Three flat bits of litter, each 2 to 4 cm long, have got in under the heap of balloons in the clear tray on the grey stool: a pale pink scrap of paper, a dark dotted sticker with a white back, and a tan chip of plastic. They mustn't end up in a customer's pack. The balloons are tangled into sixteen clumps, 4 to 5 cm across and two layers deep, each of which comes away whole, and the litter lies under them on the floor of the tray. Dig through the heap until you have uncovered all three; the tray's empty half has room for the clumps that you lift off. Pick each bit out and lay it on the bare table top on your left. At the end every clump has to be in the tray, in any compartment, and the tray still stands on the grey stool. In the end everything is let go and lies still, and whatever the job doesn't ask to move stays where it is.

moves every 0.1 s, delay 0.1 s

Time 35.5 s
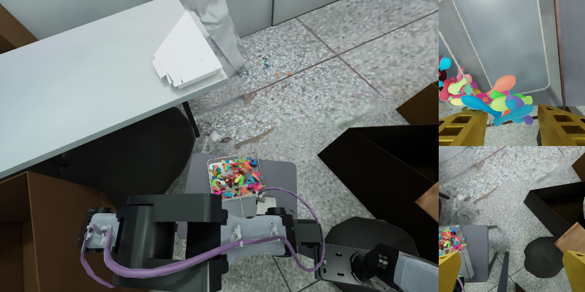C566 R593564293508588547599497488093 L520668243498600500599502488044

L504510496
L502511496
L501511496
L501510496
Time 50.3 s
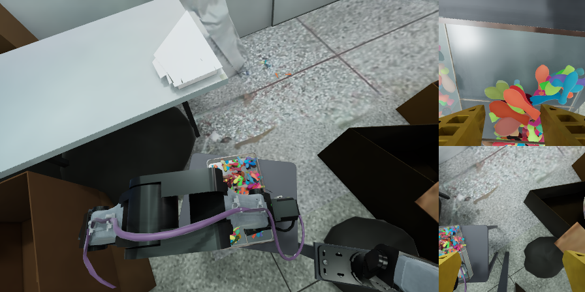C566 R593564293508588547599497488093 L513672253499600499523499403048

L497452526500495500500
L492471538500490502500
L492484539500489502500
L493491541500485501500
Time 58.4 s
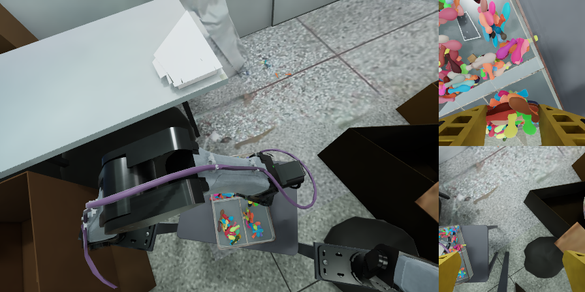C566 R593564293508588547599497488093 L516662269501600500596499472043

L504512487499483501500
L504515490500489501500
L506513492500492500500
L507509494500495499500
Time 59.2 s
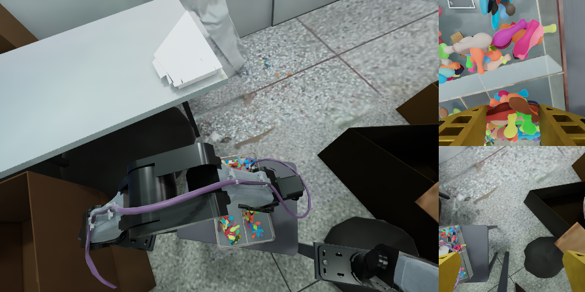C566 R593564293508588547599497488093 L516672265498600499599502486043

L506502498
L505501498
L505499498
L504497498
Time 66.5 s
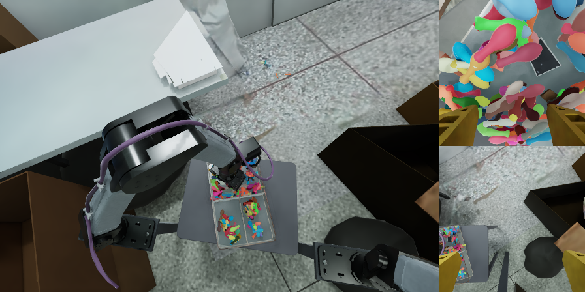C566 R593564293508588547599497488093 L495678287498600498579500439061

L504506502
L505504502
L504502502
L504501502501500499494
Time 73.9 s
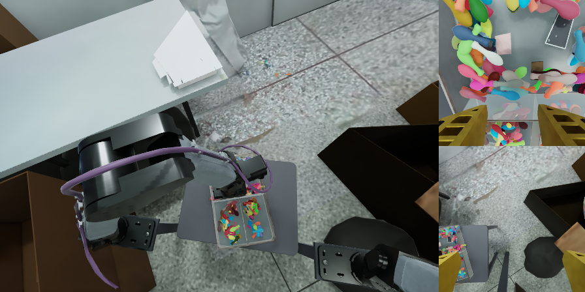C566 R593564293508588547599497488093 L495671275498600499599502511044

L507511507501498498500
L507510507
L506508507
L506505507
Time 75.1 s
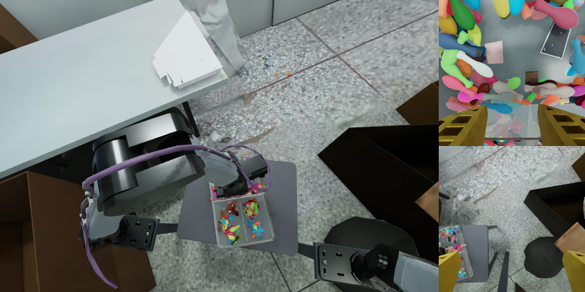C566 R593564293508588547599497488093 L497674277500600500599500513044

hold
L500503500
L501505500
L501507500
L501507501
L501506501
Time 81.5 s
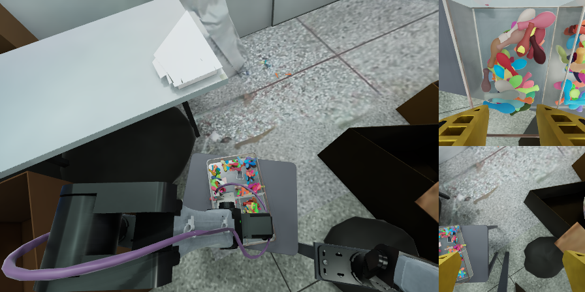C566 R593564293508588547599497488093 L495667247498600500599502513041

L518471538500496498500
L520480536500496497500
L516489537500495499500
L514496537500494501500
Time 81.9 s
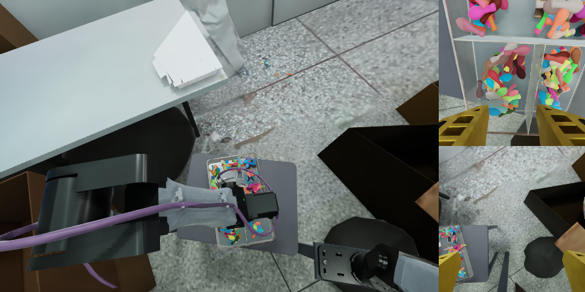C566 R593564293508588547599497488093 L499662258501600500598499520041

L514499535500494501500
L512503539500491502511
L509504539500490503511
L507502530500492502507
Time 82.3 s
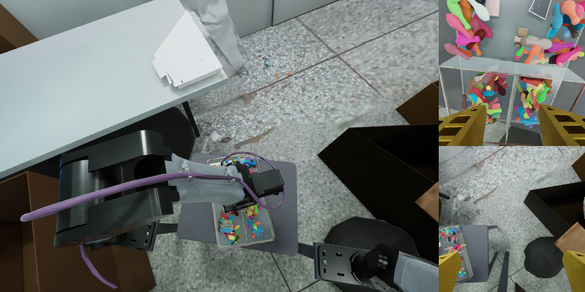C566 R593564293508588547599497488093 L504662269502600500595498530051

L506509527500494502500
L504515522499496502500
L505520522499496502500
L505518522500496502500
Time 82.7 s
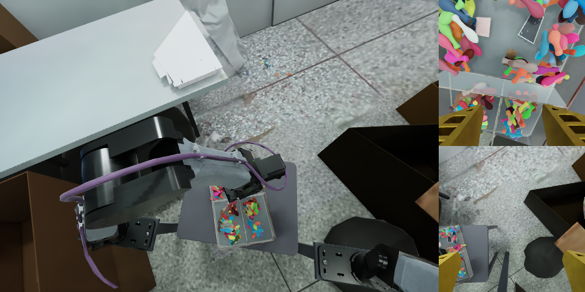C566 R593564293508588547599497488093 L505665276500600500593500537052

L506511516
L508509512
L506510508
L506512508
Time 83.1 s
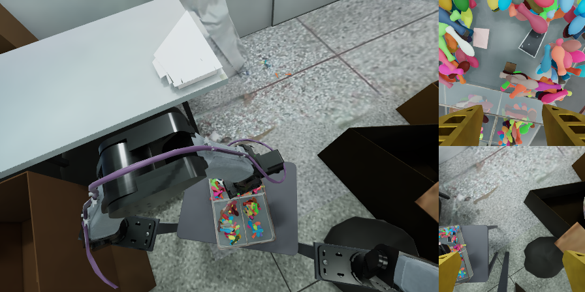C566 R593564293508588547599497488093 L505669278498600499592502539052

L506513509
L508511509501500497500
L508511509501500497500
L508511509501500497500
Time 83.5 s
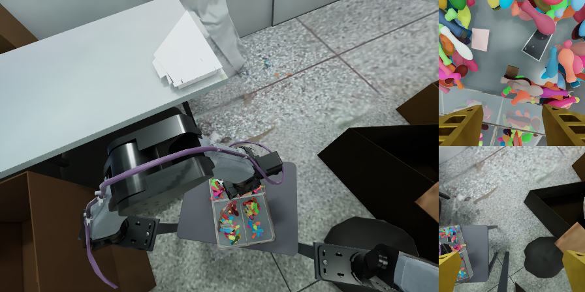C566 R593564293508588547599497488093 L505672278498600499592502539052

L507510509
L507507508
L507504508
L507503508
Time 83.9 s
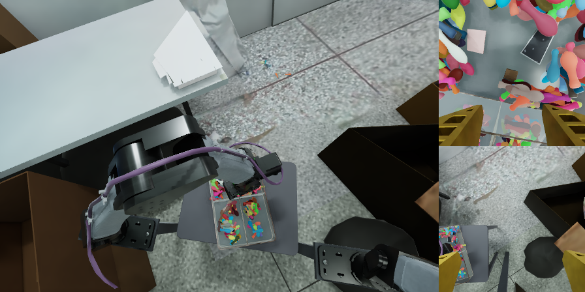C566 R593564293508588547599497488093 L505674278498600499592502539052

L506503508
L506503508
L506502507
L505501504
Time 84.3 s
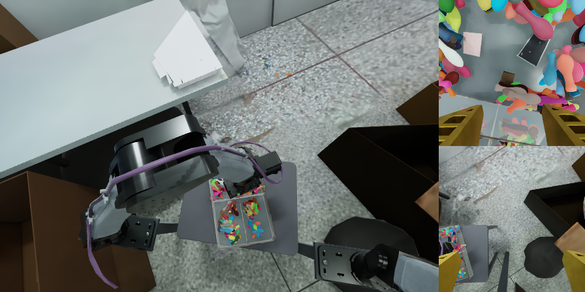C566 R593564293508588547599497488093 L506674280499600499592501539052

L503500502
hold
hold
hold
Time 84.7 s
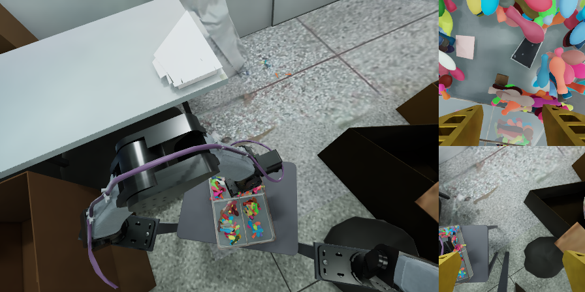C566 R593564293508588547599497488093 L507674280500600500592500538052

L501502500
L502504500
L501506500
L500507500
L500507500
L500507500
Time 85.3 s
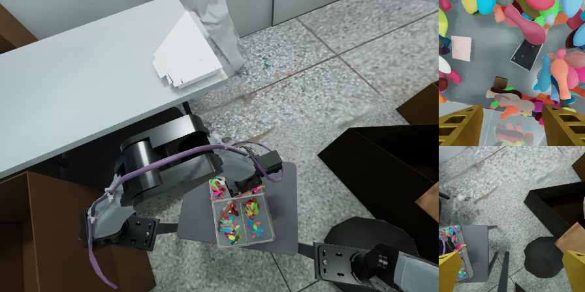C566 R593564293508588547599497488093 L507676280500600500592500538052

L500506500
L500506500
L500505500
L499504499
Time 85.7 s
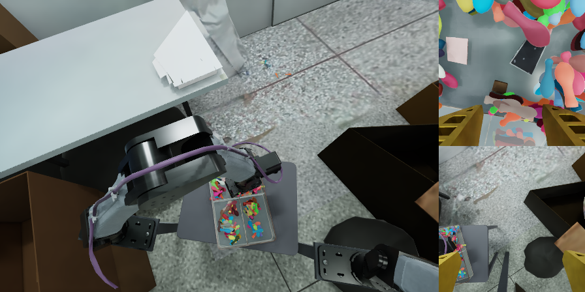C566 R593564293508588547599497488093 L507678280500600500592500538052

L499502499500500500494
L499502499500500500494
L498502499500500500488
L498502499500500501488
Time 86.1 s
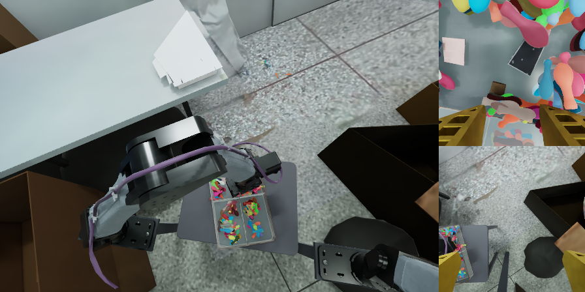C566 R593564293508588547599497488093 L508679281501600500592499538043

L497501499500500501488
L497501499500500501488
L498500499500500501488
L498500499500500501488
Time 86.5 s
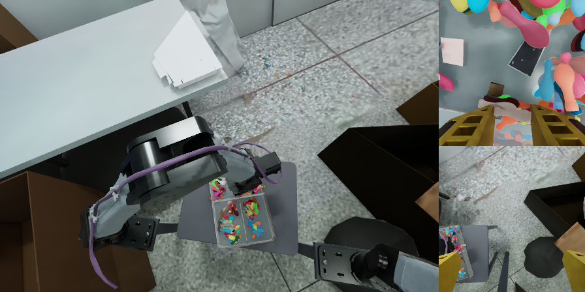C566 R593564293508588547599497488093 L507679281501600500592500538026

L498500499500500501488
L498500499500500501494
L498500499500500501494
L497484498500500501494
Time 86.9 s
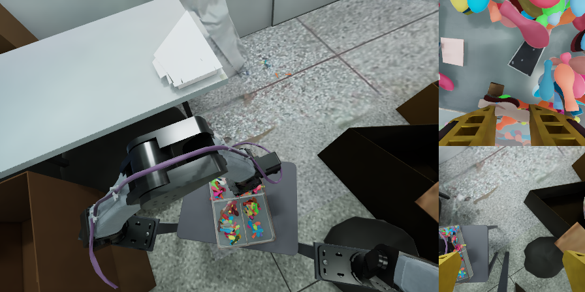C566 R593564293508588547599497488093 L507679281501600500592500538026

L495468498500500501504
L494454497
L497440496
L497438490501502498500
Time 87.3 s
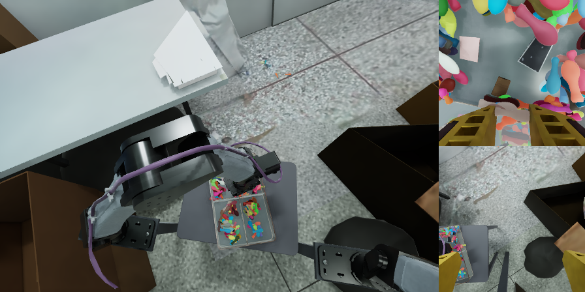C566 R593564293508588547599497488093 L506672280499600499592501538026

L490445483501503499500
L478465471500509501500
L472481462500514502500
L476490466500515501500
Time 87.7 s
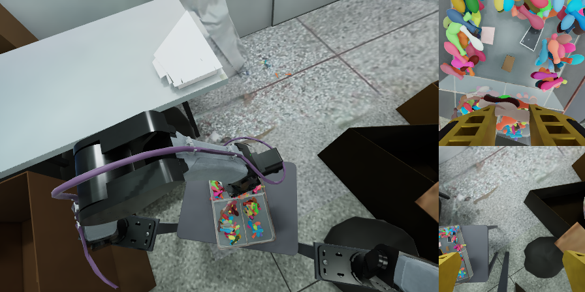C566 R593564293508588547599497488093 L501662273499600499594501533026

L483494471501515499500
L493495478502513495500
L498495481502511493500
L501494484502510492500
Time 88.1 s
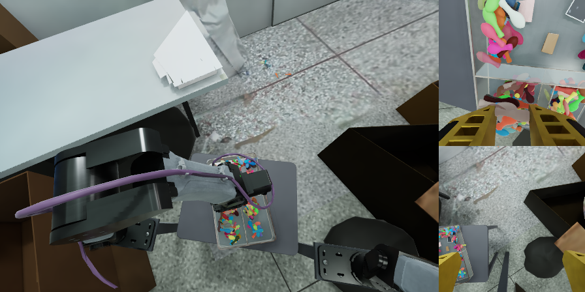C566 R593564293508588547599497488093 L492664263493600498598507520026

L507492491502507492500
L511494496502505492500
L513496499502503492500
L511499499502502493500
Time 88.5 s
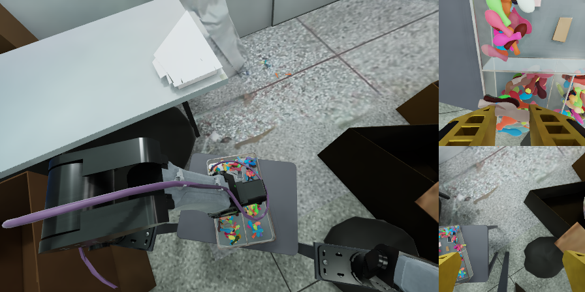C566 R593564293508588547599497488093 L491666261495600499599505515026

L508501498501502495500
L507503498501502496500
L505505497501502497500
L503508496
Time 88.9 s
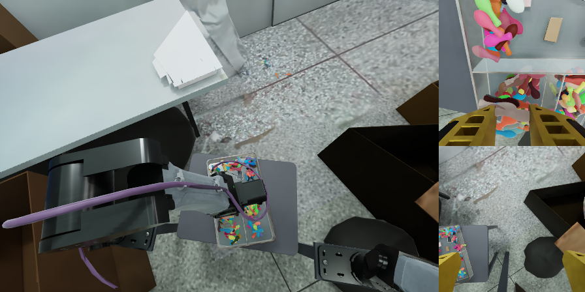C566 R593564293508588547599497488093 L493666262499600499599501515026

L501507496
L501504497
L502501498
L502500498
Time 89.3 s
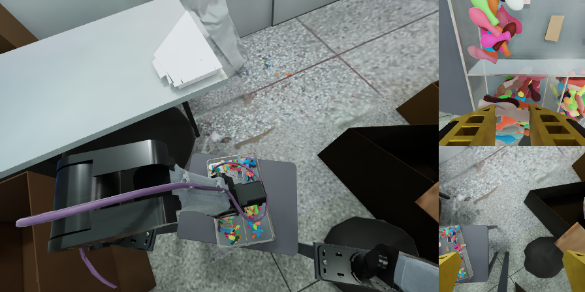C566 R593564293508588547599497488093 L493668261499600499599501515026

L501500497
L501500497
L501500498
hold
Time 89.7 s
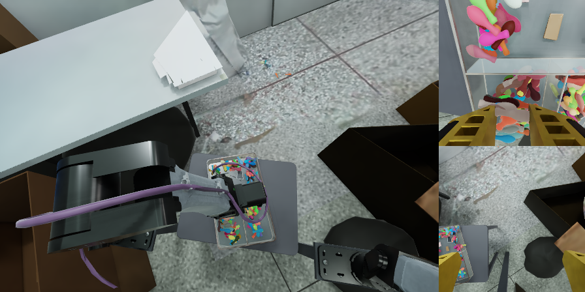C566 R593564293508588547599497488093 L493668261499600499599501514025

hold
hold
hold
hold
L500499500500500500518
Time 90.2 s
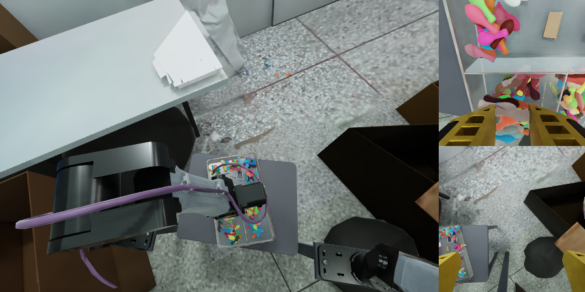C566 R593564293508588547599497488093 L493668261500600500599500514025

L500499500500500499518
L500499500500500499512
hold
L502498501
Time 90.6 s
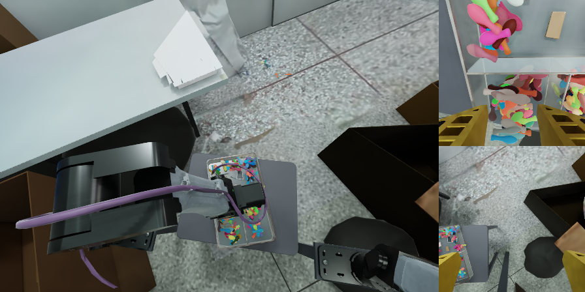C566 R593564293508588547599497488093 L493669260499600499599501513043

L503498501
L504485505
L505472509
L512469521
L519471532
L522486541
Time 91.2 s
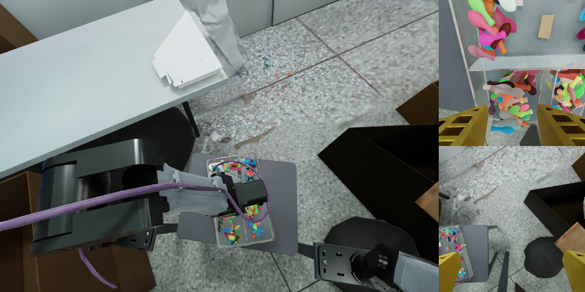C566 R593564293508588547599497488093 L497662265502600500599498513043

L517499541
L507508528499501505500
L500520522498501507494
L500525521498501507494
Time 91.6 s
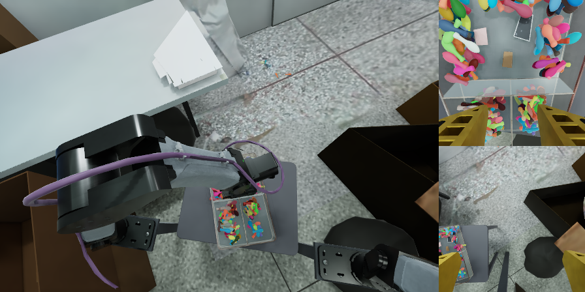C566 R593564293508588547599497488093 L503662275504600501599495513040

L501531518498500505492
L499532513499499504495
L497529506
L502525505
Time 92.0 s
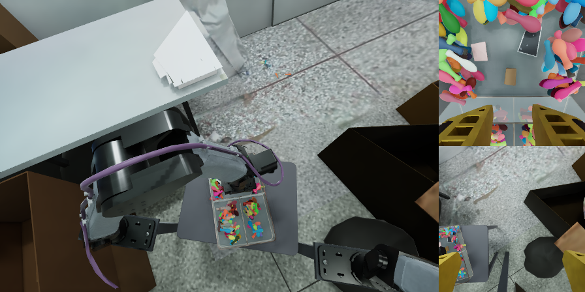C566 R593564293508588547599497488093 L502671278499600499599501513033

L504519507
L505517507
L504515507
L504515506
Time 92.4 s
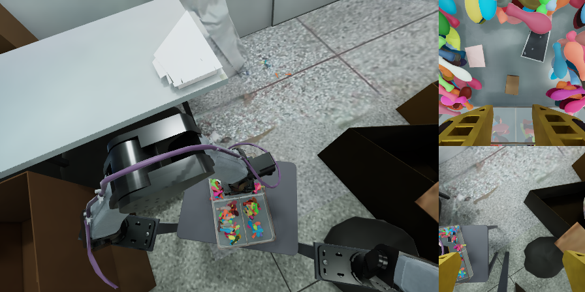C566 R593564293508588547599497488093 L502675278499600499599501513033

L504515506
L504515506
L503514506
L504512506
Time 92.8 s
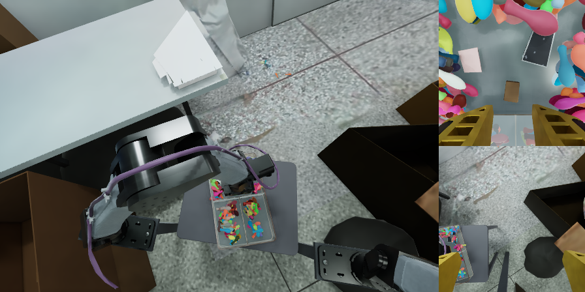C566 R593564293508588547599497488093 L502679278499600499599501513033

L503509506
L503507506
L503506506
L502506506
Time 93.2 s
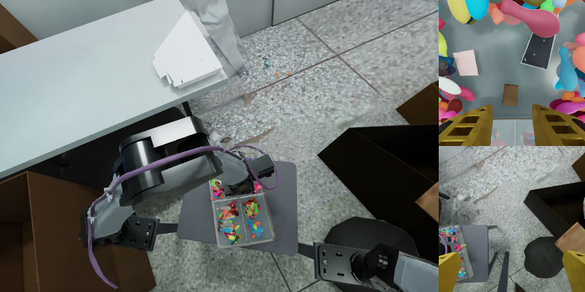C566 R593564293508588547599497488093 L503679278500600499599500513033

L502506506
L501505505
L500503504
L500501503
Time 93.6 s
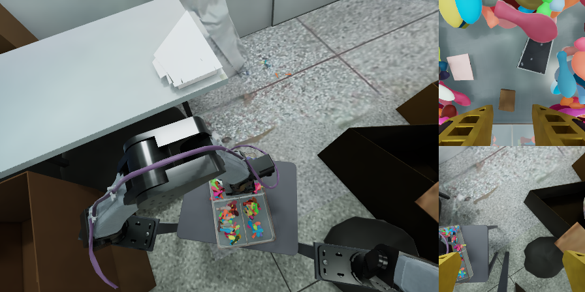C566 R593564293508588547599497488093 L503681279500600499599500513033

hold
hold
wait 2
L496500499500503500500
L493500499500506500500
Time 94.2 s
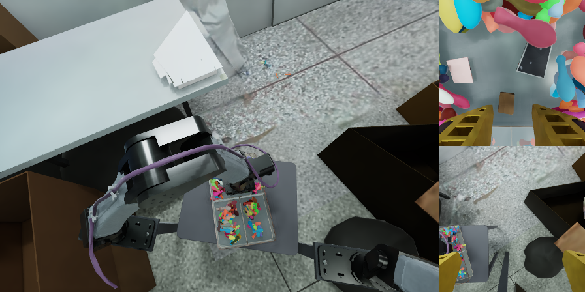C566 R593564293508588547599497488093 L503681280500600500599500513033

L493500498500506500500
L493501497500504500500
L493500497
L495500497
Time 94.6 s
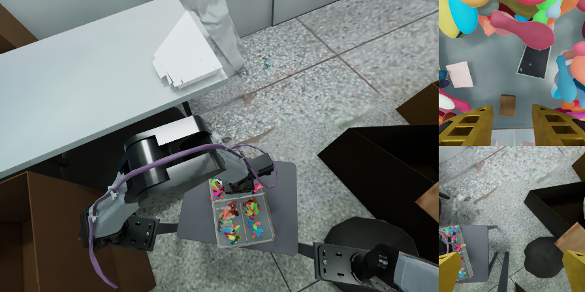C566 R593564293508588547599497488093 L503681280501600500600499509033

L494500497
L495500497
L495499498
L499498499
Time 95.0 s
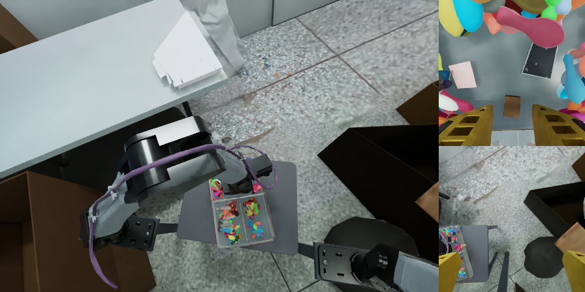C566 R593564293508588547599497488093 L502682279500600500600500508033

L501498500
L502500501
L502502501
L502505500
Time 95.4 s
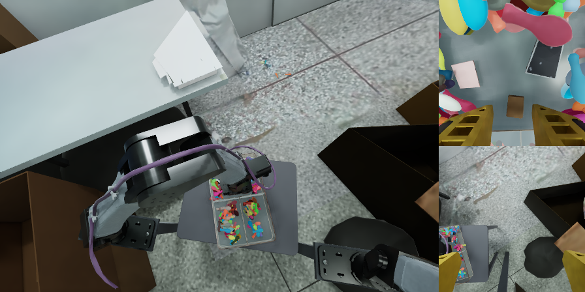C566 R593564293508588547599497488093 L502682279500600500600500508033

L501507500
L500507499
L498507499
L497507499
